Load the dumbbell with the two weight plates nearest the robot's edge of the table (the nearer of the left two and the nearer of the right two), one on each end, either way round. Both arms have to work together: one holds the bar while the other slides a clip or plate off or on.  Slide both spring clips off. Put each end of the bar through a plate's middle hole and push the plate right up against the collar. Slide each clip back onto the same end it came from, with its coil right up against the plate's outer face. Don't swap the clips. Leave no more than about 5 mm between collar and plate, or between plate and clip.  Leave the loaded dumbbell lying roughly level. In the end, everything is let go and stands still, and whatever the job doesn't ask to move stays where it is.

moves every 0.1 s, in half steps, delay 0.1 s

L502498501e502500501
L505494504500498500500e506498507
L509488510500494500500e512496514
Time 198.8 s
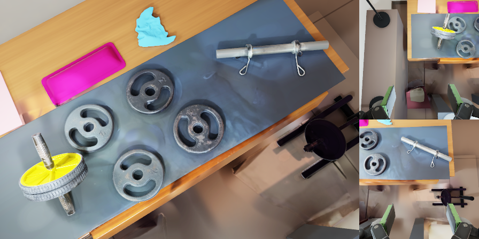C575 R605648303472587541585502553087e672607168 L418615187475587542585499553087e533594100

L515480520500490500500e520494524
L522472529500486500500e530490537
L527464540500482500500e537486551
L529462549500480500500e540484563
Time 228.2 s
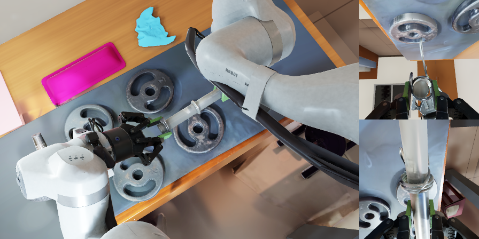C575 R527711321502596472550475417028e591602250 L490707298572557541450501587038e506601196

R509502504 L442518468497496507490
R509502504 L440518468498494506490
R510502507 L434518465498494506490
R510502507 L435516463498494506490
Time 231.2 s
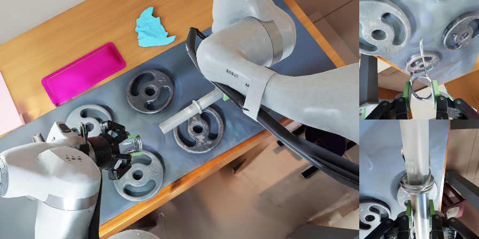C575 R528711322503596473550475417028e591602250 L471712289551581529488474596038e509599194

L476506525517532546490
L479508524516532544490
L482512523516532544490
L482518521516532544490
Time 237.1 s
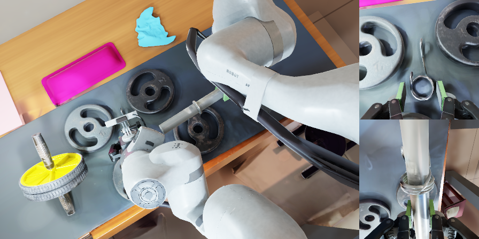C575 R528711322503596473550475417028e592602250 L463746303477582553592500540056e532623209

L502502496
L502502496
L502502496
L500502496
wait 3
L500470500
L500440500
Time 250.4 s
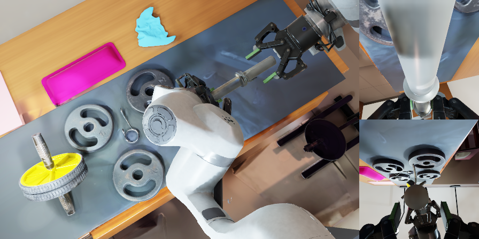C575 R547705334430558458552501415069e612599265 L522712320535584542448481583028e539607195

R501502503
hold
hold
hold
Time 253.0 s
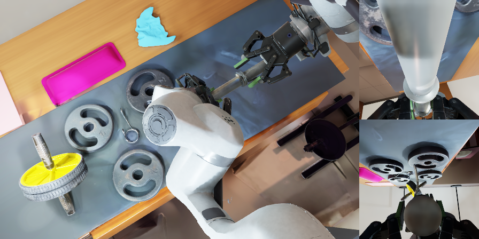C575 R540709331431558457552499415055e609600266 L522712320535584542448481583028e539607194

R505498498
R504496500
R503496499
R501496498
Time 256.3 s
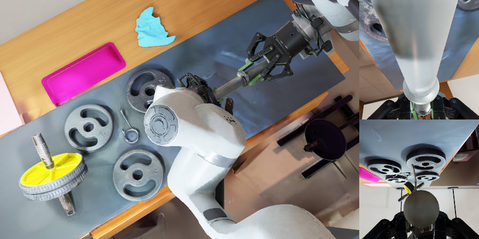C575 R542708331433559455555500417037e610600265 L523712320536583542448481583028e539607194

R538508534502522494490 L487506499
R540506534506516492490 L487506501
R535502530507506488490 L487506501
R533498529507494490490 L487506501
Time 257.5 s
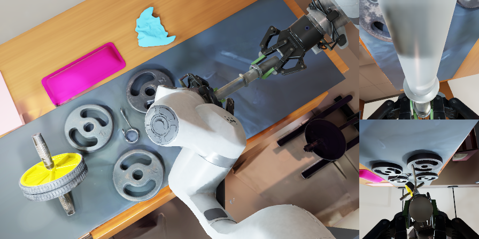C575 R551708336431558456553499415037e613600268 L524712320537583541448481583028e539607194

R547506542508508486490 L485504500
R541500535505494489490 L487504501
R540500528503482493490 L493504501
R538500527499480497490 L501504503
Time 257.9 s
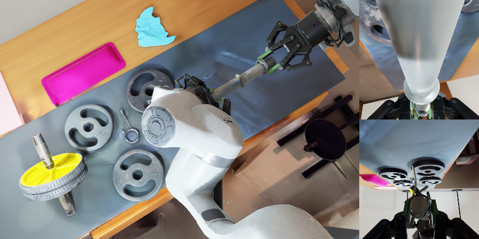C575 R555708340432561460551501414037e613600268 L521712320536583542447481583028e539607194

R536504527494482504490 L506502502
R536512528491496505490 L506502502
R539518532492508503490 L504504502
R541516535496516498490 L499504502
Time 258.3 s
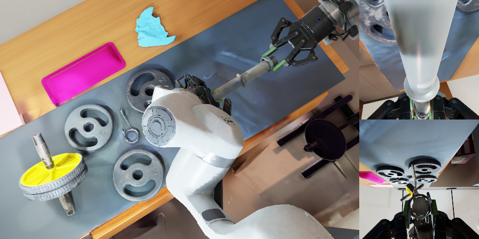C575 R558707341432559456555500416037e614602271 L522712320536583542448481583028e539607194

R542512540502522494490 L492504503
R543510542505514489490 L488504502
R540506539508506486490 L488504502
R529500528505502489490 L491504501
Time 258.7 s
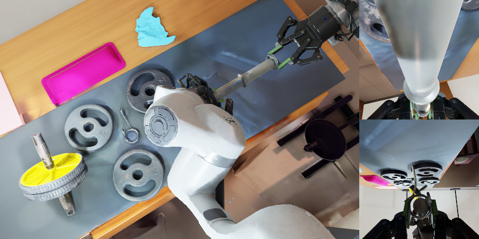C575 R562709344431560460550500414037e615602272 L523712320536583542448481583028e539607194

R525500522501498492490
R524500519499494497490 L506500501
R525502517496492498490 L513496501
R527504518496490498490 L514494502
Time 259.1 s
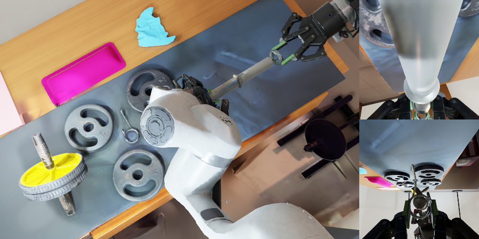C575 R565708346431561462549501413037e616602272 L520713320535584542447481583028e539607195

R527508518497492497490 L514494502
R524514519497492497490 L513494501
R518516514497492497490 L510494502
R513516510497492497490 L504496502
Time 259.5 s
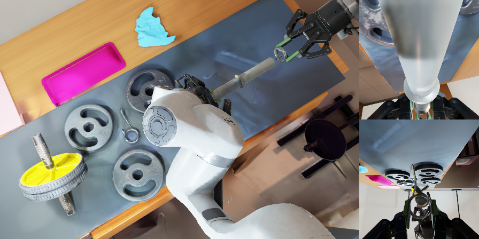C575 R567707348430560461549501413037e617602273 L521713320535584542448480583028e540607195

R511516509498492495490 L502496501
R509514508498492495490
R509514508498492495490
R509514508498492495490
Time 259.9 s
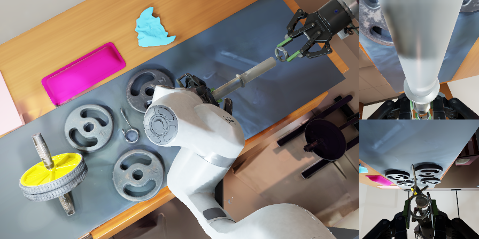C575 R568707348430560461550501413037e617603273 L522712320535584542448480583028e540608194

R507512509497494497490
R503510508
R502504505
hold
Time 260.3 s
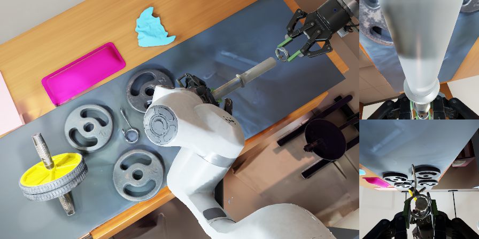C575 R569709349432561458553500415037e617605275 L522712320535584542448480583028e540608194

R498496499
R499494497
R499494497
R500494496
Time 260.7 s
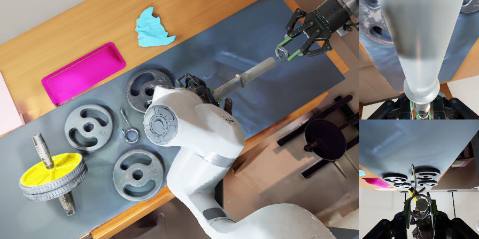C575 R569709349433561458553500415037e617606276 L522712320535584542448480583028e540607194

R500494496
R500494496
R500494496
R500494496
R500496496
R500496496
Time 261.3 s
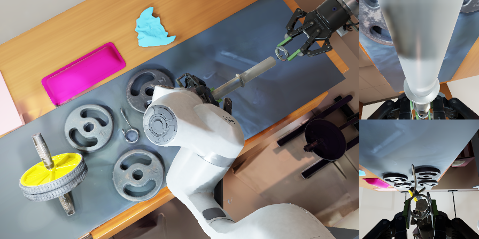C575 R569709349433561458553499415037e617606276 L522712320535584542448481583028e539607194

R500498496
R500500496
R500502496
R500502496
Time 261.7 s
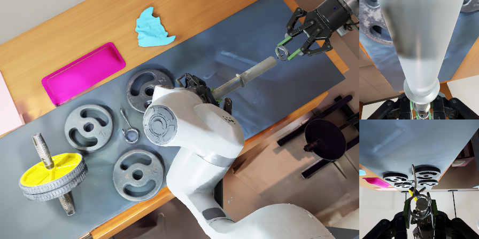C575 R569709349433561458553499415037e617605276 L522712320535584542448481583028e539607194

hold
hold
hold
hold
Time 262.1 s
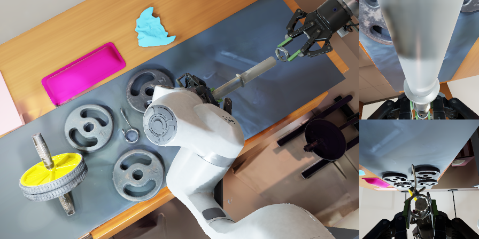C575 R569709349433560458552499415037e617605275 L522712320535584542448481583028e539607194

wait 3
R507502509513488501490
R515502515525478502490
R520502524535468504490
R521500533541464505490
R516502539543460506490 L471500492
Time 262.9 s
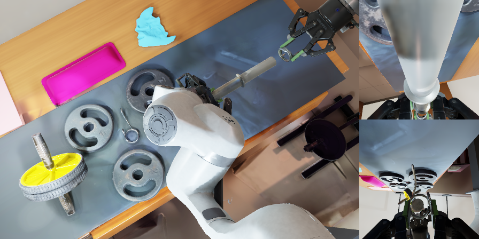C575 R571709349436564457560508421037e617605275 L522712320535584542448481583028e539607195

R510504543543460506490 L441498486
R504508545543458506490 L415498479
R502510546543458506490 L403494473
R499512548543458506490 L402492469
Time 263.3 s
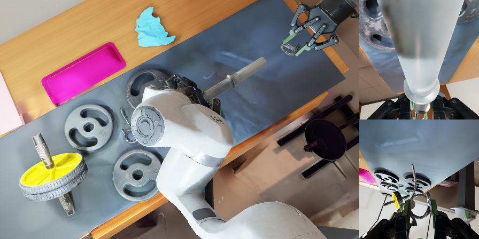C575 R573708353442571460574525437037e617604275 L514712319535584541446482582028e537607195

R497516549541458505490 L407490469
R491518551541458505490 L411492468
R487522551541458505490 L415492470
R484526552541458505490 L414494472
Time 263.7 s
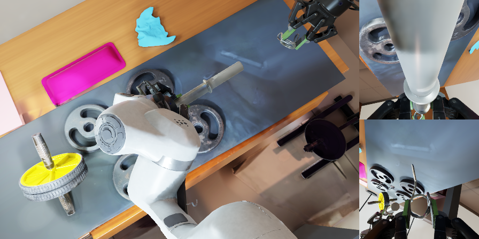C575 R573709358447577464583538459037e617604275 L499712316535584541446482582028e531606197

R483528554541458505490 L412494471504504502490
R482532553541458505490 L412494473504504502490
R479534554542458503490 L412494473504506502490
R476538555542458503490 L412492473504506502490
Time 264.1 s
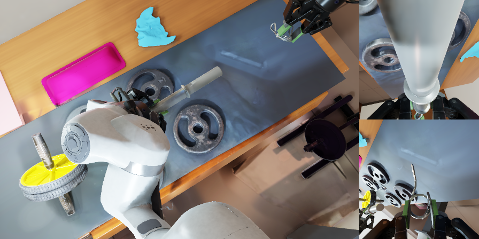C575 R571710363450582471587547484037e616605274 L485711312535584541446482582028e526605198

R474540556540458502490 L413492476504506502490
R472542555540456502490 L411490479
R472544555540456502490 L411490484
R472544555542458503490 L410490486
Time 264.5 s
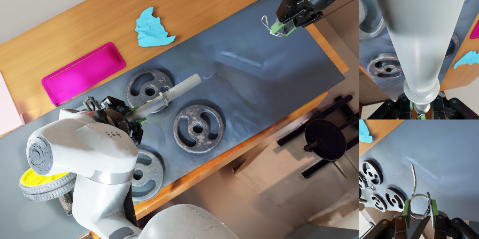C575 R567713368453586479586550511037e614605274 L471711307535584541446482582028e520605199

R473546554542458503490 L408492487
R472546551540458502490 L407494488501504503490
R471548548540458502490 L404498489500504504490
R471550546540458504490 L404502491500506504490
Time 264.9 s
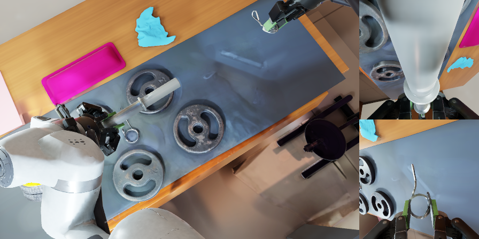C575 R563716374454588488580547538037e612607275 L457708303536583542445482582028e513605200

R472552545540458504490 L401508492499506506490
R473552543540460504490 L401514492499506506490
R474554541541460507490 L400518494499506506490
R475554537540462508490 L430520501499506506490
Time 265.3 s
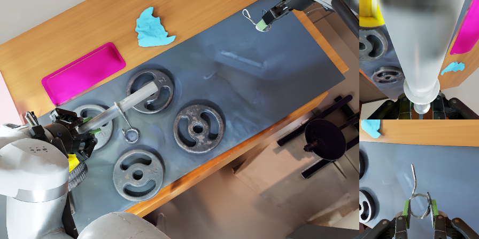C575 R559721379456590497569537562037e611609276 L443706299536583543445482581028e506606201

R477556534539462510490 L457520508499508506490
R480556531539462510490 L483522514498508506490
R483556530539462510490 L497520518498508506490
R484558526538464512490 L499518517498506506490
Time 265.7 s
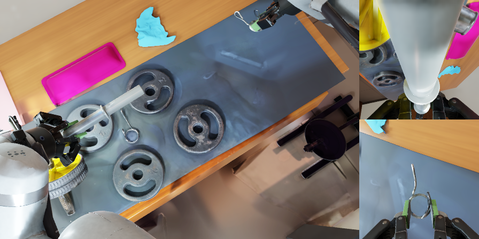C575 R556726382453588505553523582037e610611278 L437706298536583543445481582028e503609203

R488560523536464511490 L496518515499506506490
R491564520537464509490 L495516511499504506490
R494564519537464509490 L494512508
R497566516527476507490 L496506505
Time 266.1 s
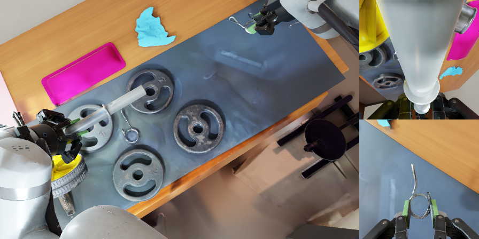C575 R554732384448585512534507594037e611614281 L437708299536584541448481583028e503610204

R500562515515488506490 L497500503
R501558513507496505490 L497494501
R498550514504500506490 L499492502
R497544516504502506490 L503492503
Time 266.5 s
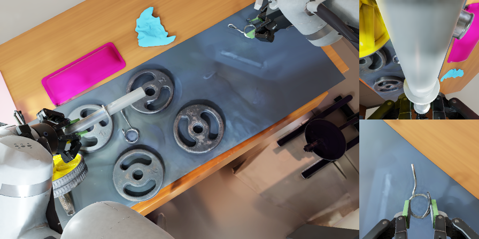C575 R554739384447583514526500597037e612617283 L436709299534585540449481584028e503612205

R497538518502502505490 L506494502
R496538520502502505490 L507498503
R498538521502502505490 L506500501
R497540523502502505490 L503500497
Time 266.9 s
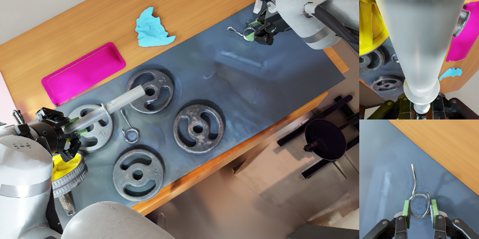C575 R554742383447583514526500597037e612618284 L436709300534584542448480583028e503611205

R496538524501504507490 L502502496
R496534524503504508490 L501502494
R494528524503504508490 L502502496
R494524524504502506490 L502500496
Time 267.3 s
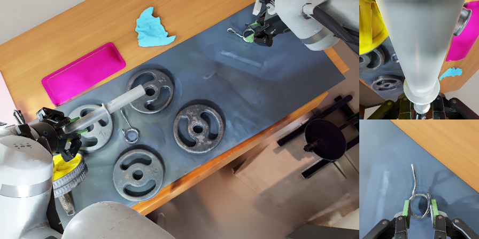C575 R554744383447583514526500597037e612619285 L436709300535584542448480583028e503611205

R495522522502502505490
R495522522502502505490
R498522521
R498518514
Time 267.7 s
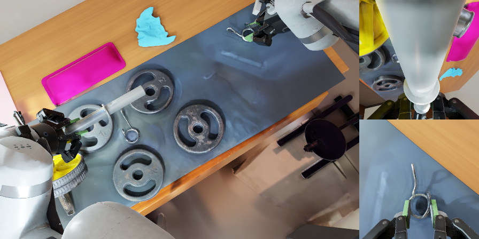C575 R554745384446583515526500596037e612621286 L436709300535584542448480583028e503611205

R498510510
R498502504
R497502501
hold
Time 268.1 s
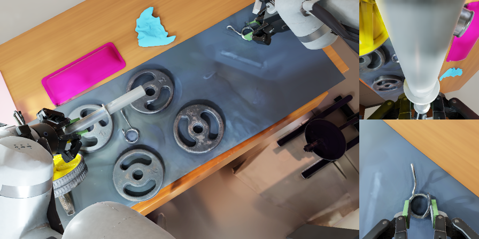C575 R554746386445582516527500596037e612623287 L436709300535584542448480583028e503611205

R499502497
R500502496
R500502496
R501500498
R504498502
hold
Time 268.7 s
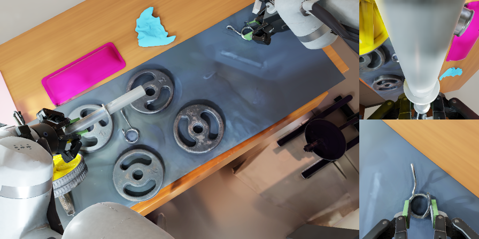C575 R554746386445582516527500596037e612623287 L436709300535584542448480583028e503611205

hold
R502498501501500498521
R502498501501500498521
R502498501501500498521
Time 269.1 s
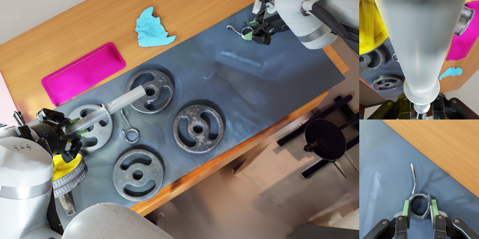C575 R553746386445582516527500596039e612623287 L436708300535584542448480583028e503611205

R503498499501500498516
R503498499
R503496499
R503496499
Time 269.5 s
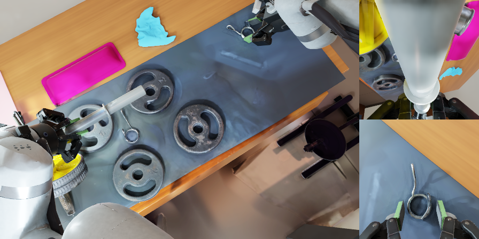C575 R554747387445582516527499596058e612623287 L436708300535584542448480583028e503611205

R503496499
R503498497
R503498497
R503498497
R502498496
R502468496
R500438496
R499418491498492499526
R499410482496486498526
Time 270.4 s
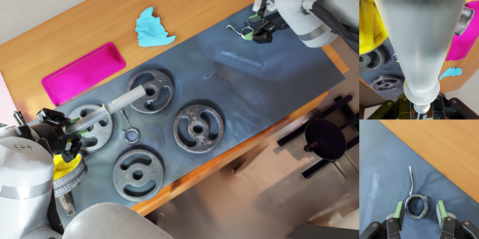C575 R553743388445582517526497596058e612622286 L436709300535584542448480583028e503611205

R499422467494470499525
R500438459493460497513
R495454446493452497500
R490462441493446495500
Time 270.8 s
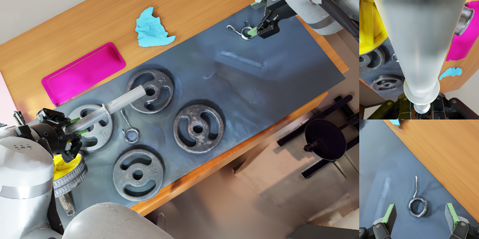C575 R552732387444582510513497599083e613617283 L436709300535584542448480583028e503611205

R481464437495444496500
R477464436498442495500
R473466430498442495500
R467466420498442495500
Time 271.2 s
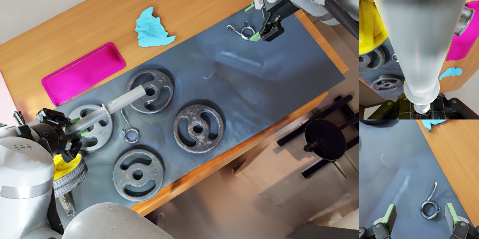C575 R549727378446584494485497599083e614614282 L436709300535584542448480583028e503611205

R462468412499442493500
R459470408499444493500
R472478429498458495500
R472480429498460495500
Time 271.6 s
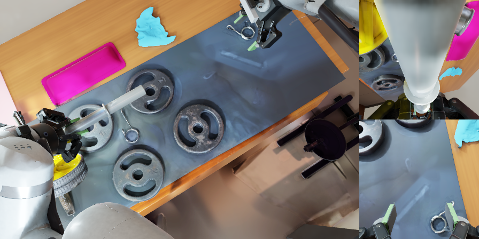C575 R543723367453586481459498591083e612612280 L436709300535584542448480583028e503611205

R474482424498456495500
R482484436498464495500
R477484427498462495500
R473484421498458495500
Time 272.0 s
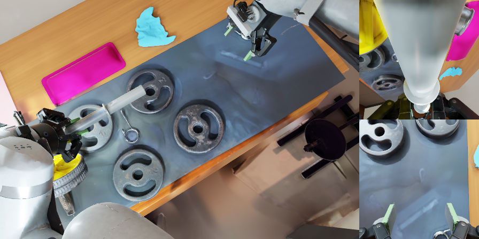C575 R537722358460587473443499582083e610611278 L436709300535584542448480583028e503611205

R479486428498462495500
R475488422498460495500
R475490415498456495500
R482490425498462495500
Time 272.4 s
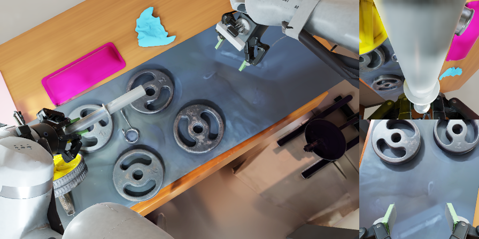C575 R532721348467589467429499570083e607610276 L436709300535584542448480583028e503611205

R477492421496460494500
R477492416496458494500
R483492428496462494500
R478496425498458495500
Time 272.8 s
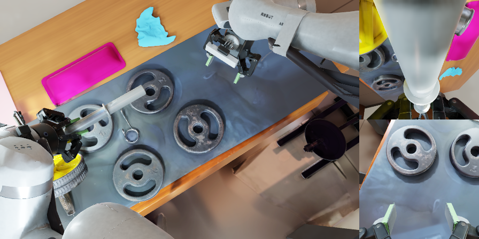C575 R527721337476589462417501555083e605610274 L436709300535584542448480583028e503611205

R477498423496454494500
R484498436495462496500
R478504434495460496500
R475510433494454498500
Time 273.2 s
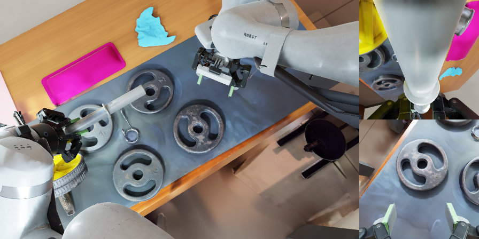C575 R522722326486589458408503538083e601610271 L436709300535584542448480583028e503611205

R483510449494464498500
R477518447493460497500
R476524444493454497500
R474534443488448497500
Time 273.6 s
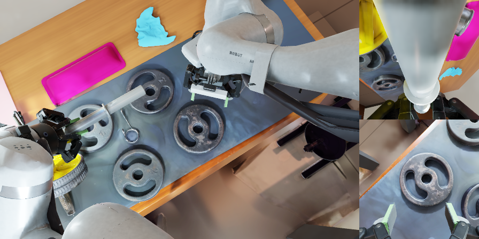C575 R518723317495589455402504520083e598611270 L436709300535584542448480583028e503611205

R473542447487446499500
R480534465489460500500
R485536478487462499500
R491532485487464499500
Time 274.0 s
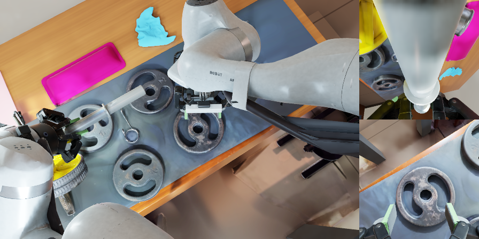C575 R514728308506587452400504496083e593617271 L436709300535584542448480583028e503611205

R492530488487466501500
R492522492489474500500
R493522495491478501500
R497518497491480501500
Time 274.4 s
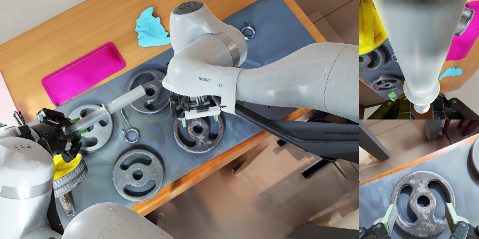C575 R513732306512585449402503482083e590623272 L436709300535584542448480583028e503611205

R499516497491480501500
R499516497489480500500
R499518497489480500500
R499520497489480500500
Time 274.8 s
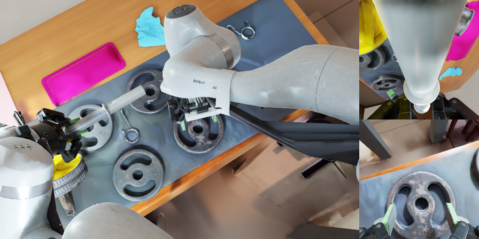C575 R513735305516584448404502473083e588627273 L436709300535584542448480583028e503611205

R498516499492484499500
R500510500494488498500
R501504503496492498500e504526517
R504498502496494498500e506520516
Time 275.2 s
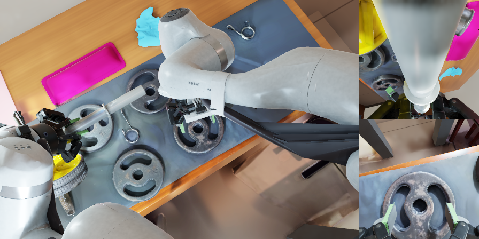C575 R512737305519583448405501467083e587631274 L436709300535584542448480583028e503611205

R504496502494496498500
R506496502
R505498504
hold
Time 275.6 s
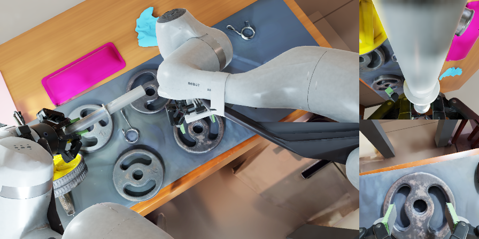C575 R512737305521582447406501465083e587632275 L436709300535584542448480583028e503611205

hold
hold
R498498495
R499498497
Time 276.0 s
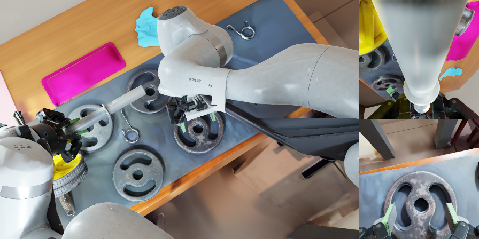C575 R513737305520581446406500465083e587634277 L436709300535584542448480583028e503611205

R501498498
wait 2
R504510500
R507522499502500501500
R507530499
R507538499
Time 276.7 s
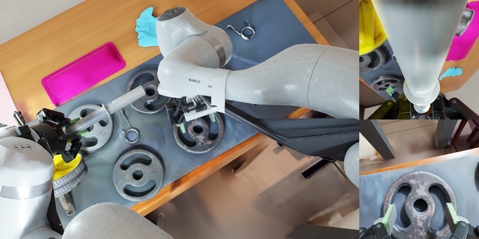C575 R513738305521581446406501465083e587634277 L436709300535584542448480583028e503611205

R504542500
R504542502
R504540502e510508513
R501536503e512508514
